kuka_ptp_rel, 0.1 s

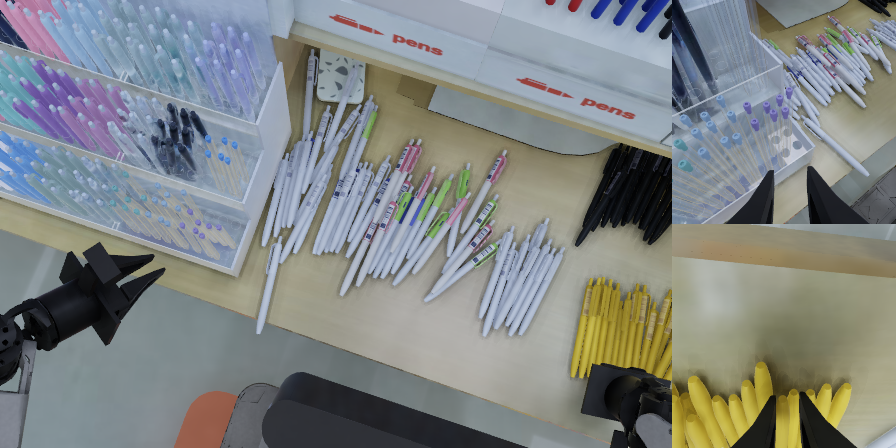R joints -15 -78 62 127 77 25 46, 327 -278 22, 26 9 -96, -12 99 6, 15. L joints -55 13 36 -139 12 21 52, 255 328 182, 72 -49 -50, -57 -82 0, 20. Camera 154 53 1193, 22 7 -97, 32 -95 0

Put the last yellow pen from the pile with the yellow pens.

R: PTP_REL {A1 -0.47, A2 -0.86, A3 -0.51, A4 1.47, A5 -1.41, A6 0.28, A7 1.10}
R: GRIP(14.2)
L: GRIP(20.6)
